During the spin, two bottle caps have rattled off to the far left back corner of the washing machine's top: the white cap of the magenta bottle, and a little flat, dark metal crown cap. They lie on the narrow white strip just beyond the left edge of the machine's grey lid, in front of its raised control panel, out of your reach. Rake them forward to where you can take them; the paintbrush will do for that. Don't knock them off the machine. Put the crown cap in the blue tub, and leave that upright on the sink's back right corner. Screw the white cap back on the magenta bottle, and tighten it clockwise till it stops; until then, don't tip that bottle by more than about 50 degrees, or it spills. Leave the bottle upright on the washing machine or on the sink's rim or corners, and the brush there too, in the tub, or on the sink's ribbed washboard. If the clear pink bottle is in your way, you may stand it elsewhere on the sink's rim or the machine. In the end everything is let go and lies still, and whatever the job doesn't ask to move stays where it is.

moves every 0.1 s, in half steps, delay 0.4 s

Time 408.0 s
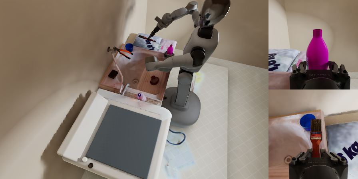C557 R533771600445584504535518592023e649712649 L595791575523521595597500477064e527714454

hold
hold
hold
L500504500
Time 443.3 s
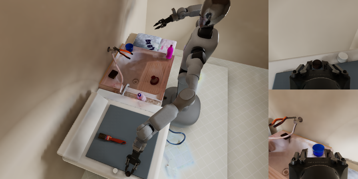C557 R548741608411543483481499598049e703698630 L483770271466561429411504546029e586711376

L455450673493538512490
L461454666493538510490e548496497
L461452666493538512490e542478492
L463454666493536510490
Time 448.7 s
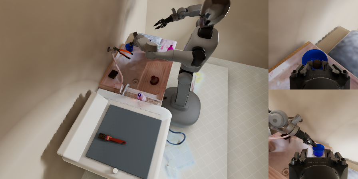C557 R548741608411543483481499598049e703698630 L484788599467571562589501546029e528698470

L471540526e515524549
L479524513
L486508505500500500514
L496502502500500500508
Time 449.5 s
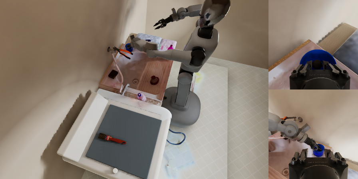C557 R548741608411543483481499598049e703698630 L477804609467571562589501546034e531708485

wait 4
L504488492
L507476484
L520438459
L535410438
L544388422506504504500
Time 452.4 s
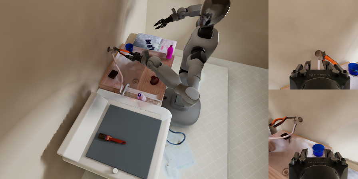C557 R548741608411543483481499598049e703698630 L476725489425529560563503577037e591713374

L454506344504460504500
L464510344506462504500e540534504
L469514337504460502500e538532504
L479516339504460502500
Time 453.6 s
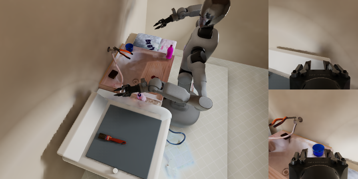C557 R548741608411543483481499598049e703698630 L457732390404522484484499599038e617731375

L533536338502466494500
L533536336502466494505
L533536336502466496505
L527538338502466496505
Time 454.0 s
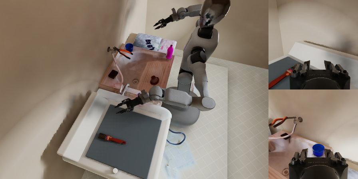C557 R548741608411543483481499598049e703698630 L462738362410526465463498593044e621732375

L521546341504466494500e464478492
L513556341504468494500e447470491
L508564341504470492500
L504572352504474494500
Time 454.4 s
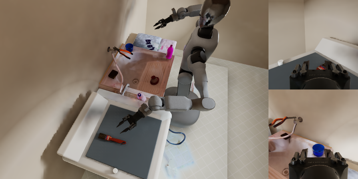C557 R548741608411543483481499598049e703698630 L468745329422530445442499582048e619731375

L497564364504476496500
L502552396504480494500
L506530424500486496500
L506516462500494498500
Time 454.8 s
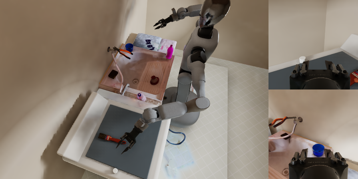C557 R548741608411543483481499598049e703698630 L468756299436534432427499568049e608725373

L509504481
hold
hold
hold
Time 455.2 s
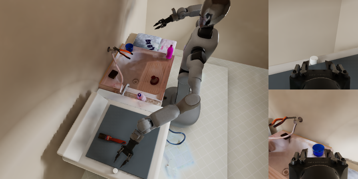C557 R548741608411543483481499598049e703698630 L467765281444537426420499560049e593718374

L489508487
L479520479
L493506474
L510502465496498496494
L495510478498498498494
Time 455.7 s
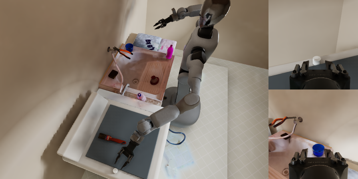C557 R548741608411543483481499598049e703698630 L466767280444538427420498560049e590715375

L482506471492500496495e393458552
L481514485494502496472e424492540
L493514490496500496473e461508522
L502504492498500496482
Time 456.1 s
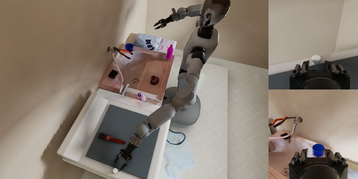C557 R548741608411543483481499598049e703698630 L465768275444538426419497559045e579705378

L502500496500500500489
L502500500500500500489
L500502500500500500489
L502504500
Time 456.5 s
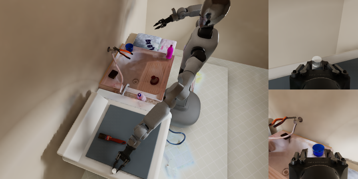C557 R548741608411543483481499598049e703698630 L462770274444537426420500560030e569701383

hold
hold
hold
hold
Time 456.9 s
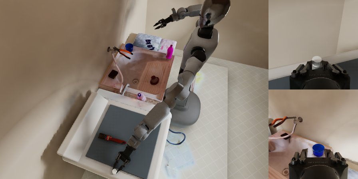C557 R548741608411543483481499598049e703698630 L463770274445537426420500560030e569702383

L502486504
L502470508
L505478520504502500490
L498482532504504502490
L490478533502502506490e575578472
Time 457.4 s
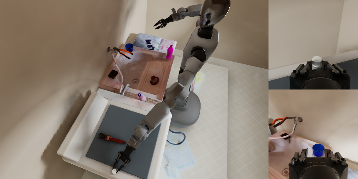C557 R548741608411543483481499598049e703698630 L463769274445537425420501560030e572702382

L483446555503506510490e581596478
L483424589499514512490
L479414623495522512490e594580489
L470416644495526514490e576556496
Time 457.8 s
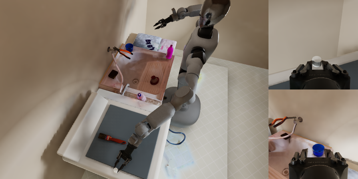C557 R548741608411543483481499598049e703698630 L464765276445538426420503560030e583707377

L462428650495528512490
L468446646494528508490
L476452642494528506490
L480456643494528504490
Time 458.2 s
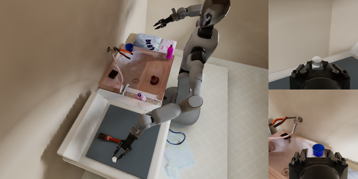C557 R548741608411543483481499598049e703698630 L462754293436533431426500568030e598723374

L482458645494530504490
L484464645494532504490
L488468645496532504490
L490474645496532502490
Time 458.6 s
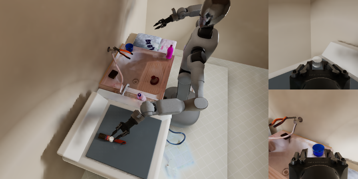C557 R548741608411543483481499598049e703698630 L456742325421526445443500582030e608729374

L492476645494534502490
R498500496504496502500 L496480644494534500490
R498498492508492506500 L498482644496534500490
R495500486517484509500 L498480646496534500490
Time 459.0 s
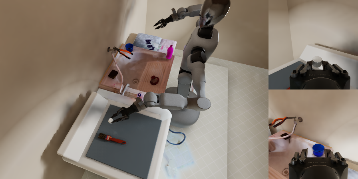C557 R548741608411543483481499598049e703698630 L454736351411523460460501591030e613731374

R495504480523476511500 L500484642494534500490e498478494
R493504476529470512500 L506484644494534500490e496474492
R493504476533468514500 L512486642492534500490
R491502474533466516500 L518488643492536500490
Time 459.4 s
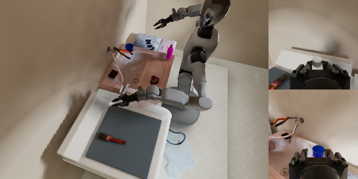C557 R547740606411541480474490596049e702698631 L453732384403521485486504599030e615730374

R491502472533466518500 L522490641492536498490
R491502474533466518500 L528494641490534499490
R491504472535464516500 L532494641490534499490
R489502475535466516500 L542498640488536497490
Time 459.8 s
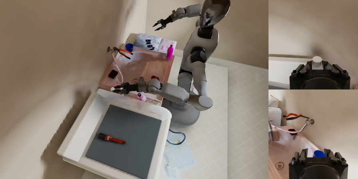C557 R546740602412537470457468585049e700698633 L454729410402521506508509599030e614726373

R489500473535466518500 L545498636488536497490
R488502471535466520500 L549500634488534499490
R486502471535466520500 L553502631486534499490e468466498
R486506469535468520500 L561506631484534497490e464464498
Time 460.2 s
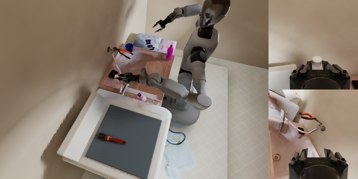C557 R544741596417536457444442559049e694700637 L460728439407523528532515593030e610723372

R484506467537468520500 L565508629484534497490
R484510465537468522500 L569508628486534497490
R482510463537470524500 L569508626484534497490
R484512461537470522500 L569508624484534497490
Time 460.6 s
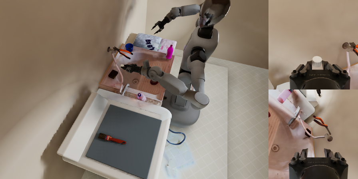C557 R542742590424538447443422526049e687704641 L471728466417528548554523581030e604718372

R486512459537468522500 L569508624484534499490
R484512461537470522500 L571518622484534499490
R484512461537470522500 L571526620482532499490
R484510457537468522500 L570544612480530499490
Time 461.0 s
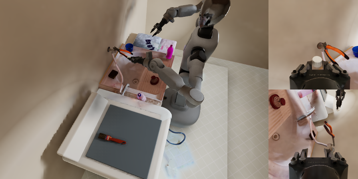C557 R539745583431543442455412489049e678707644 L485730492431537563572530562030e592712374

R486512457537470522500 L570556608478530499490
R484516457537470520500e440530507 L568572603476528501490
R486518457539468514500e430532506 L565578597476524503490
R486526457540468506500 L565588591476522501490
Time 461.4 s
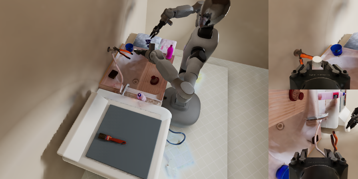C557 R535749576437550441475414455049e668710647 L499734518447546572585536539030e575702380

R482528461544470502500 L565590589476524501490e410432613
R480522465540474498500 L554582577478520503490e424428618
R482520469534478496500 L542568566480518505490
R487514479524484497500 L529548547486512503490
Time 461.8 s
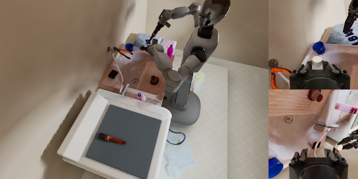C557 R533753568444560443498431428049e655715648 L513749539460557572589543516030e555692395

R493510484514490499500 L516534529492506500490e479462563
R496504494506496500500e484478499 L507516514e494466536
Re496478502 L496504500
L496500498
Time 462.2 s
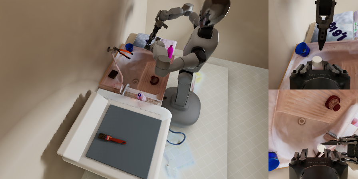C557 R529759562454576454510453413049e636716648 L525764555469566568589545496030e540681417

hold
hold
hold
R498504498
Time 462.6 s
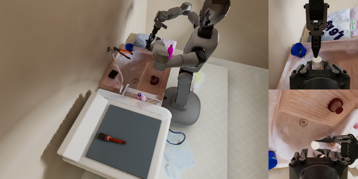C557 R529760560456578455513457411049e632714647 L526767558471568567589545493030e538677424

R498508496502502500500
R495522488504502500500
R495532480506500500500
R495536478504500498494e474488495
R491534478502500498494e476486495
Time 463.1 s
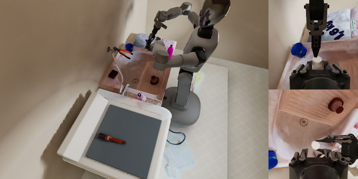C557 R528760561456578456513457411049e632714647 L526767558470568567589545493030e538677424

R489524489502500500494
R494516492
R498508496500500498474
R502504496500498498475e496490500
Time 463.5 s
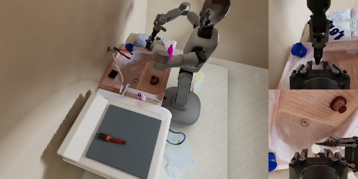C557 R526766557455579459511459409046e628713646 L526767558470568567589545493030e538677424

R502502496500498500483e498490500
R502502500502500500489
R502502500502500500489
R502502500500500500489
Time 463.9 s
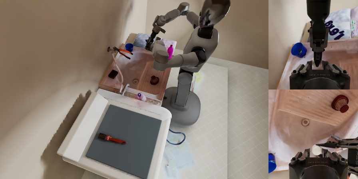C557 R525768556455580459511460409032e626713646 L526767558470568567589545493030e538677424

hold
hold
hold
hold
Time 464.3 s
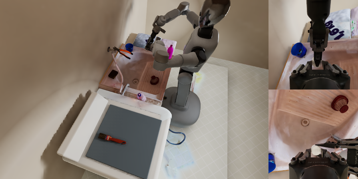C557 R525768556455580459511460409029e625712646 L526767558470568567589545493030e538677424

L500500500500500500515
L500500500500500500515
L500500500500500500511
hold
hold
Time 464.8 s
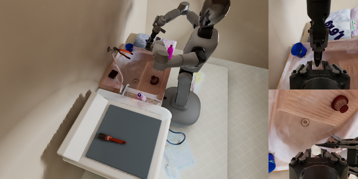C557 R525768556455580459511460409029e625712646 L526767558470568567589545493031e538677424

hold
hold
L503490490
L509478479
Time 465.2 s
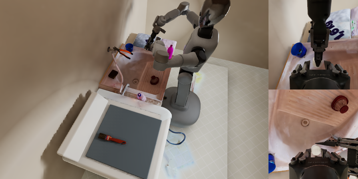C557 R525768556456580459511460409029e626712646 L526767558470568567589545493042e539677423

L544476470508504494508e533478452
Re498480500 L580480462517510485508e546492427
R502496504502496502490e502472502 L615518476527516475520
R505490510506492504490 L632548499536520466516
R511484511506488504490 L644568504536520460524
R517480513508484506490 L638566505534520462517
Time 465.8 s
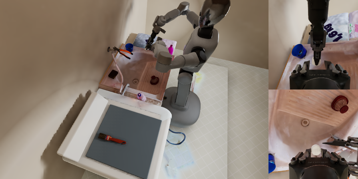C557 R525768556456580459511459409029e626711646 L531762553473565571590543494046e542677417

R521468521513476509490 L635568507532522464522
R527458523515470511490e538386502 L625574509528522464514
R528458531517470511490 L607576512518522469515
R530460536519472511490 L591574515513522475509
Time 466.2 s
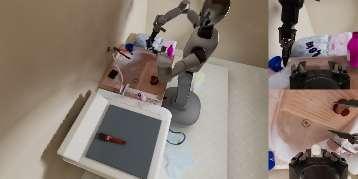C557 R528766558457581459520465409029e629704646 L562771554502544590597522488075e543691409

R524468533517478509490 L559554513507516486507e461534586
R519474525512482507490 L532538508504508492500e468508574
R515484515508486506490 L512520503
R511488511504490504490 L504512500
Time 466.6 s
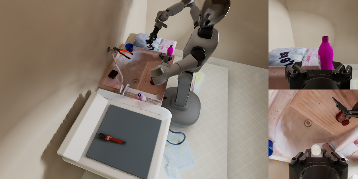C557 R533758562460581458544477413029e636687646 L586784556526525593596503473094e536706419

R508494506e510474491
R502498504e504478492 Le497492510
Le497492510
hold
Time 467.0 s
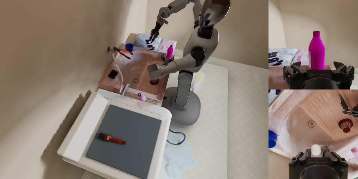C557 R536754565460582459553484417029e641677644 L590788558530522593595501469096e531709429

hold
hold
hold
hold
